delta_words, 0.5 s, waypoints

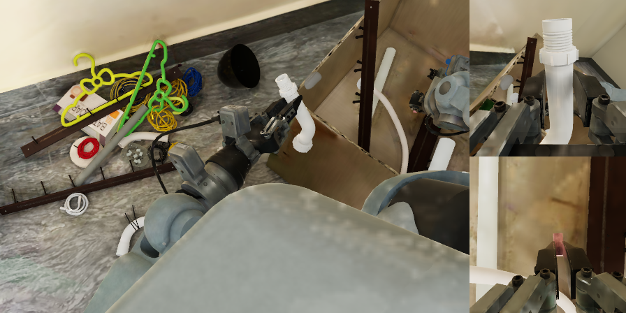R 442 1127 568, 5 92 38, 94 9 -34, 8. L 99 784 413, 63 11 77, 64 -64 -43, 23. Camera 1202, 0 93 37, 100 0 0

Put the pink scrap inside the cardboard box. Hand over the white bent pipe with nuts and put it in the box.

R right 15 down 30 away 11 cw 2 close 8 L right 0 tipaway 0 close 23
